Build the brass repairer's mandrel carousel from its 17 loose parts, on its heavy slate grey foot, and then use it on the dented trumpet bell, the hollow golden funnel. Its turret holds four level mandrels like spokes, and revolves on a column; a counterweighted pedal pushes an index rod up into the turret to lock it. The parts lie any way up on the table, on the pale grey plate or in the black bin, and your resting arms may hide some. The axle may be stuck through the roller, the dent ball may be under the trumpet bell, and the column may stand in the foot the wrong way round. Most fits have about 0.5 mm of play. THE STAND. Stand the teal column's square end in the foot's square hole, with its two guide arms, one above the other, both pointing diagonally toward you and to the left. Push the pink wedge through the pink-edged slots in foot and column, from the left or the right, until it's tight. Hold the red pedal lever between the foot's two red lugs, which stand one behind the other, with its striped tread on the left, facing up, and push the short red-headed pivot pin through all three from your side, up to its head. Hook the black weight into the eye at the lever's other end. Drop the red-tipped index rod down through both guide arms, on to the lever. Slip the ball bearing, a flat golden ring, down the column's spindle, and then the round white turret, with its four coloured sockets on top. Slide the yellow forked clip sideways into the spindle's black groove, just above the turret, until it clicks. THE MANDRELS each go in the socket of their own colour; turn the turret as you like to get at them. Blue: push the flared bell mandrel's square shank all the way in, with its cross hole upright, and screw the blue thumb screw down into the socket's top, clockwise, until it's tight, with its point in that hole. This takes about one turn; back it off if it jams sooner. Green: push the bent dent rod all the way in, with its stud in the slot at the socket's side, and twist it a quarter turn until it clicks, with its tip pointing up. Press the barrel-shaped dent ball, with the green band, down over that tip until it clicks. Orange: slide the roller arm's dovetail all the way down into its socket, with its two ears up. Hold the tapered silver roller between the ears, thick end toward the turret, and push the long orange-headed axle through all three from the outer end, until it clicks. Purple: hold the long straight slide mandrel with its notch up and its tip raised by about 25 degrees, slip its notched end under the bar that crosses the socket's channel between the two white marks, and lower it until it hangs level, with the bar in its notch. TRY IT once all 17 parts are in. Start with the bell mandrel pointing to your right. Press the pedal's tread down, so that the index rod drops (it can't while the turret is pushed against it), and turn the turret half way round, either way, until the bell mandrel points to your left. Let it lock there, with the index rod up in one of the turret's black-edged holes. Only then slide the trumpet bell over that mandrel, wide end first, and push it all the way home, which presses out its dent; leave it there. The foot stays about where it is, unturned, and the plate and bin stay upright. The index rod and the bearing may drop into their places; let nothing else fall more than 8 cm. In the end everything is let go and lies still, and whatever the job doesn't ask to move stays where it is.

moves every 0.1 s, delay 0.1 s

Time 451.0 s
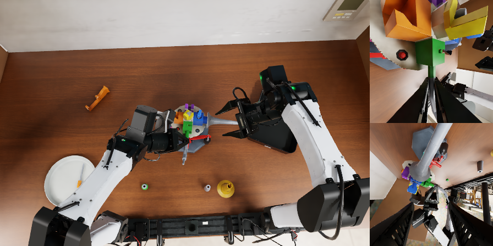C569 R529673311427568496532529410064 L506688303576562521564423495011

L499500498
L499500498
L499500498
L499500498
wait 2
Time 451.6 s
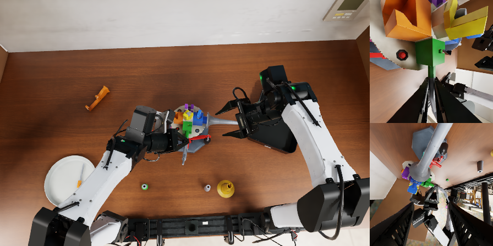C569 R529673311427568496532529410064 L506688303577561521563423494011

hold
hold
hold
L501500499499500499522
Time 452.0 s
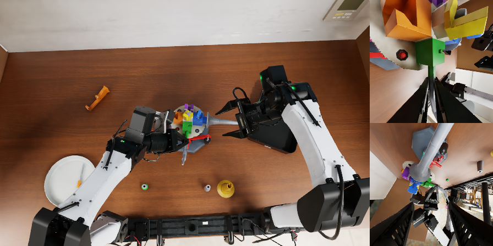C569 R529673311427568496532529410064 L506688303577560521563422494011

L501500499499500499522
L500501498499501500516
L500502497
L500502498
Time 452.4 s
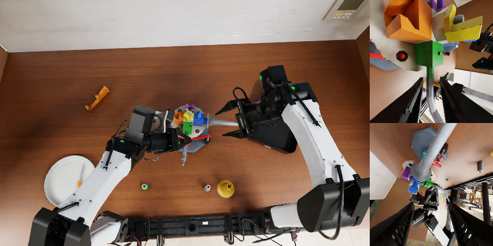C569 R529673311427568496532529410064 L506688303578559521561421496032

L500502499
hold
hold
hold
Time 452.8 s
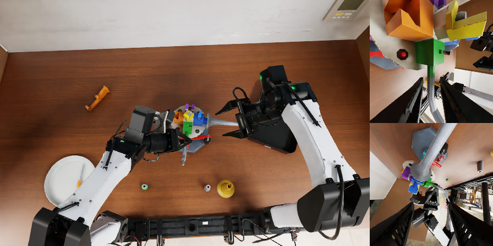C569 R529673311427568496532529410064 L506688302578560520562421495032

hold
hold
L497498496499501500500
L493496492498502500500
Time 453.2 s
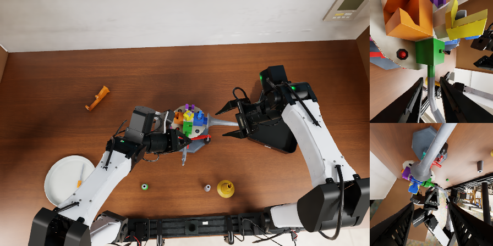C569 R529673311427568496532529410064 L506688302577560520562422495032

L489491493
L488484496502502499500
L484480493502502500500
L481480491502502501500
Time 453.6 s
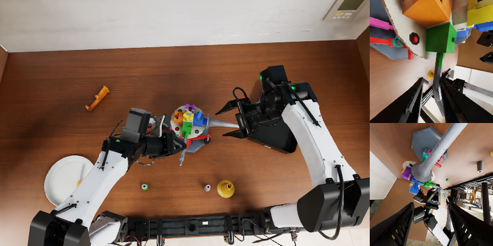C569 R529673311427568496532529410064 L502690298576563514564423501032

L473480491501500506516
L467479492499498510516
L464484495497499516508
L463493496494500521500
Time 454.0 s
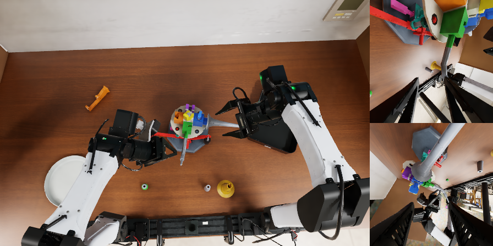C569 R529673311427568496532529410064 L492686291571571506570429511047

L463504495490504526500
L463514494487506529500
L463520495486509531500
L463523494485511531500
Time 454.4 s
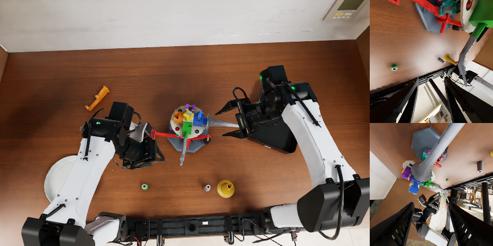C569 R529673311427568496532529410064 L483687286552585488585451520047

L466526497486512530500
L470529498486514528500
L475531501489513524500
L479534502490512521500
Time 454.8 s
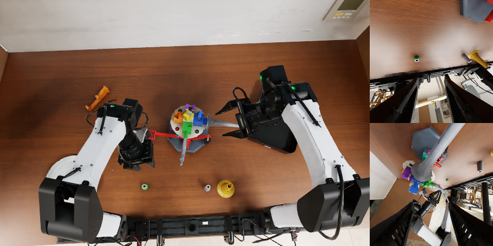C569 R529673311427568496532529410064 L474697283524590464597480516047

L485534498494510516500
L490535495496508512500
L491530484495505509500
L491526475493504507500
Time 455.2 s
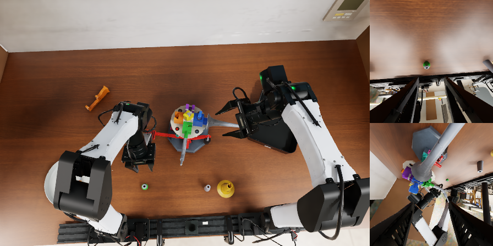C569 R529673311427568496532529410064 L471708282509589455600494508047

L493516481496502506500
L495508490498502505500
L496504497500501504500
L496504498500501504500
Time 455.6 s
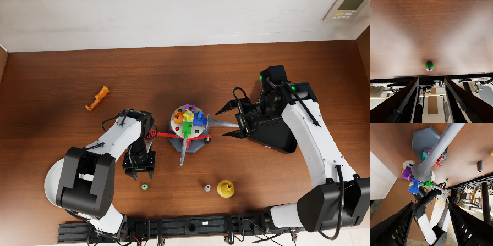C569 R529673311427568496532529410064 L470712277506587451600497506047

L497503498500501504500
L497503498500501504500
L497503498500500503500
L497502498
